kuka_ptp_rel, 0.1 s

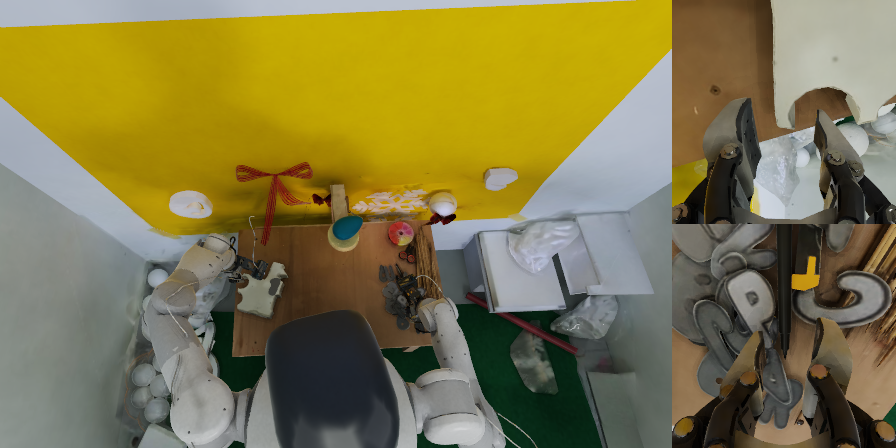R joints -112 -59 90 -108 -65 -11 65, 319 -295 23, 34 13 -93, 36 -93 0, 20. L joints 20 -58 34 -48 82 -43 22, 451 326 41, -5 -17 -98, -94 33 -1, 42. Camera 35 -28 1402, 41 0 -91, -4 -100 -2

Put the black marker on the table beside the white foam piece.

R: PTP_REL {A1 0.07, A2 -0.05, A3 -0.12, A4 0.33, A5 -0.14, A6 -0.06, A7 -0.27}
R: GRIP(19.2)
L: PTP_REL {A1 0.41, A2 -0.37, A3 0.02, A4 0.55, A5 -0.04, A6 0.23, A7 0.16}
L: GRIP(40.6)
